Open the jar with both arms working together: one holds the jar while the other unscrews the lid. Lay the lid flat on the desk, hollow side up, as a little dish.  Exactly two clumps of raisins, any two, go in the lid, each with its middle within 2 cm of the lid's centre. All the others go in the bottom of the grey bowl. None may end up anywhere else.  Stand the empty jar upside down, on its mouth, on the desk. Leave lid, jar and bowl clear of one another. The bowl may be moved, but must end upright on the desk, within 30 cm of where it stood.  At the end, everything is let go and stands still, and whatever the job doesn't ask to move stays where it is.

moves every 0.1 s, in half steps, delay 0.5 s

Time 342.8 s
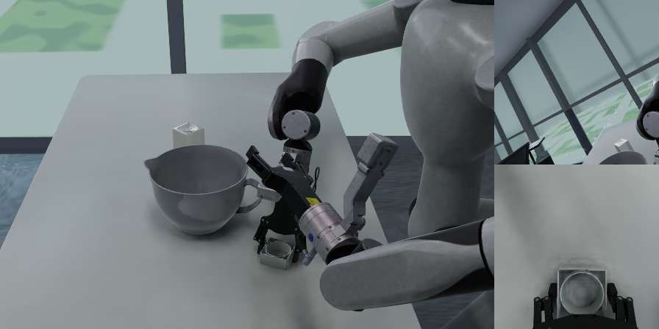C530 R514699507483590459408500539067e541627610 L508623475454478586574544550068e595595387

hold
R500478498
R500458500
R494426504
R487410509e483452517
R477392512496498504500e482436523
R471382520496498506500
R464380532496500506500
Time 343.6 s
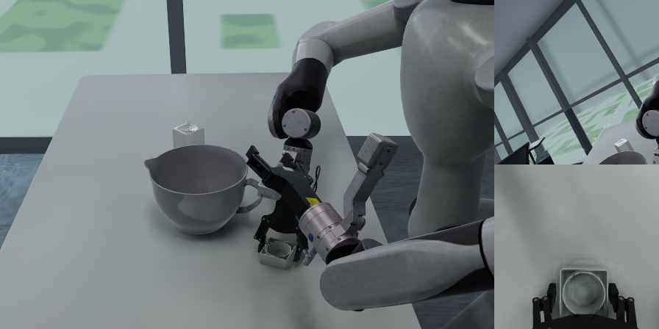C530 R515695506483590459408501539068e540625611 L508623475454478586574544550068e595595387

R457382537496500506500
R434414562496500506500
R416446580496500506500e534432556
R409482598498504504500e540434555
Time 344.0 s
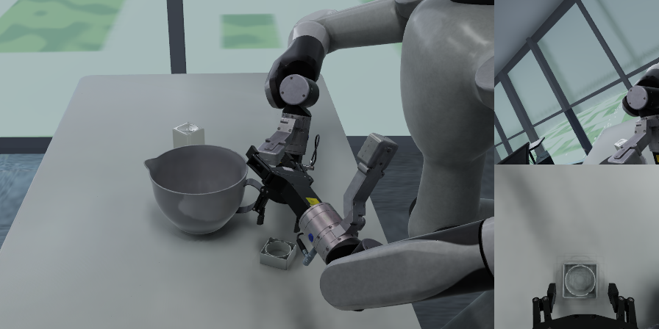C530 R514678508485589458407502538068e539618614 L508623475454478586574544550068e595595387

R405496600498504506500
R411510600
R411514600498504502500
R424512583
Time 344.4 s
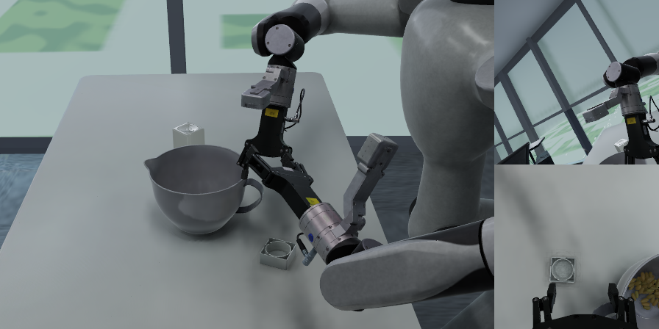C530 R505659517484587454406502535068e541608621 L508623475454478586574544550068e595595387

R439510570500502502500
R467504536
R487500515
hold
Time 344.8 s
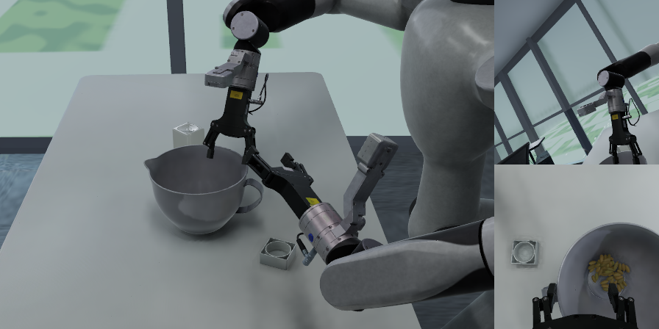C530 R487659536482586451407500536068e547599629 L508623475454478586574544550068e595595387

hold
hold
hold
R495516486510498497500
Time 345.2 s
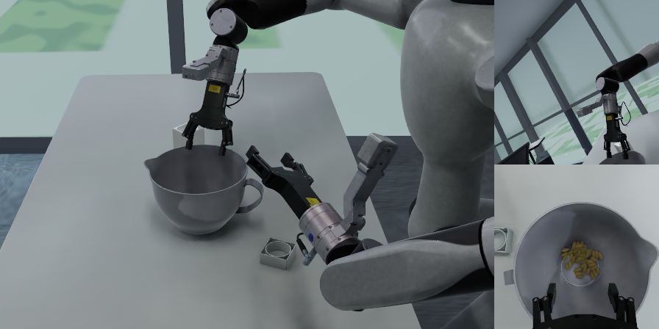C530 R477661547481585451407500536068e548597630 L508623475454478586574544550068e595595387

R488532471521496491500
R487550451527492488500
R484562447533490488500
R491576461531488490500
R496582478524488494500
R502576496519492493500
R508566503512492495500
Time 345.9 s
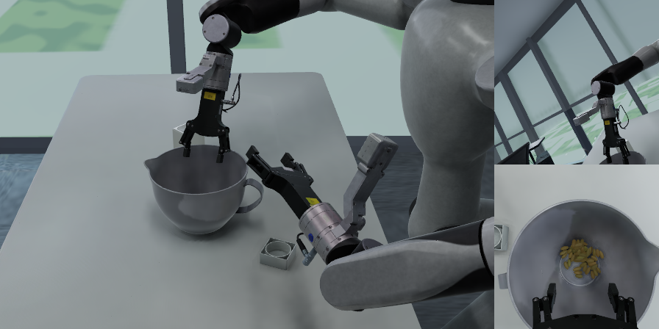C530 R475666544485590460406500535068e542597624 L508623475454478586574544550068e595595387

R504536502506496498500
R504512500
hold
hold
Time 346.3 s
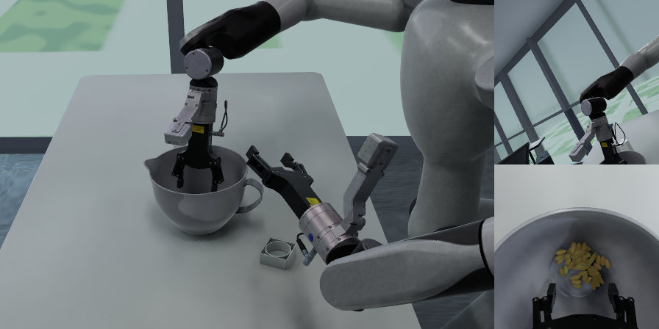C530 R473681538493597478404499528068e530597610 L508623475454478586574544550068e595595387

hold
R495504482500488500460
R490506463498476500460
R485510451498470500471
